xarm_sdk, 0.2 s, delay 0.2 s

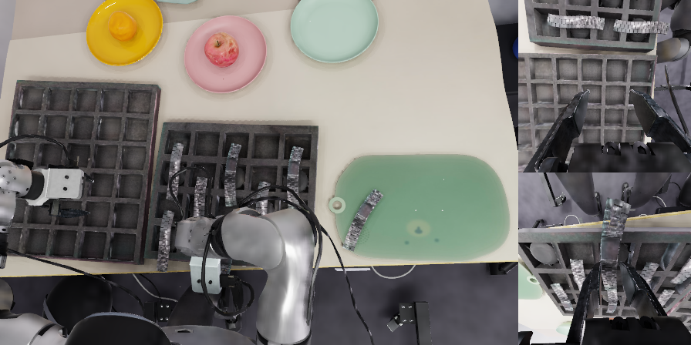R 192 -11 63, -2 -6 -100, 6 100 -6, 26. L 276 254 126, -1 -34 -94, -100 0 1, 58. Camera 147 -203 867, 22 16 -96, 2 -99 -16
right.set_servo_cartesian([192.3, -10.5, 63.3, -176.5, -0.7, 176.4])
right.set_gripper_position(266)
left.set_servo_cartesian([276.2, 253.6, 125.5, 179.3, -19.9, -89.8])
left.set_gripper_position(603)

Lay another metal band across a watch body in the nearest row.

right.set_servo_cartesian([191.2, -6.3, 64.6, -177.2, -0.7, 176.5])
right.set_gripper_position(83)
left.set_servo_cartesian([276.3, 253.4, 125.5, 179.3, -19.9, -89.8])
left.set_gripper_position(605)
